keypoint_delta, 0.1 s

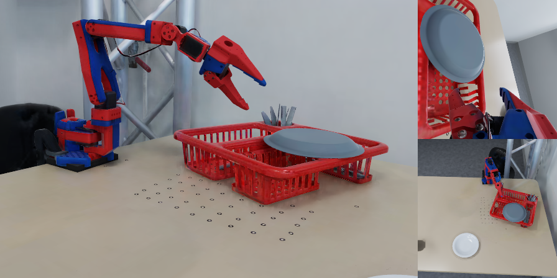R 75 60 593, 84 48 -25, 30 -80 -52, 49. Camera 219, 1 23 97, 100 -5 0

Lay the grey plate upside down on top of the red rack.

R499499498497504502500497497
